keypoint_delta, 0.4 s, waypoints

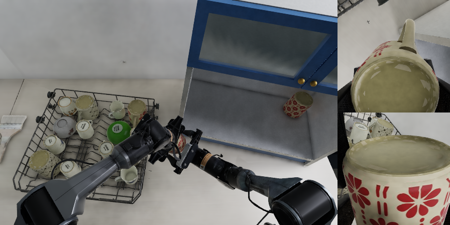R 44 706 308, -75 28 60, 47 -41 78, 87. L 34 666 293, 22 92 34, 54 -40 74, 80. Camera 871, 4 85 52, 100 -4 0

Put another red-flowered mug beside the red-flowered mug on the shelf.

R498499500511489518489507482 L500500500512492514488508487
